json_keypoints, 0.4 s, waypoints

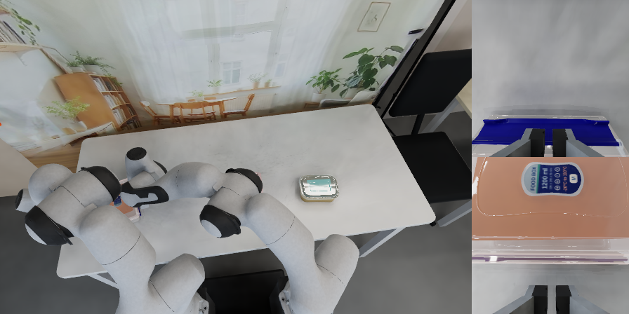R 460 404 68, -7 23 -97, 96 29 0, 6. L 402 598 65, 15 -51 -85, 96 29 0, 6. Camera -131 20 1182, 55 -4 -83, -10 -99 -2
{"right": {"points": [468.2, 376.2, 184.0, 447.3, 400.4, 67.6, 472.6, 408.2, 67.7]}, "left": {"points": [384.0, 658.6, 167.0, 414.7, 601.7, 65.0, 389.6, 594.1, 65.1]}}

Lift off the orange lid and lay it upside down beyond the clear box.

{"right": {"points": [464.3, 388.4, 184.1, 442.8, 412.3, 67.7, 469.1, 420.4, 67.7]}, "left": {"points": [387.0, 646.6, 167.7, 418.5, 589.6, 66.0, 392.4, 581.7, 66.0]}}
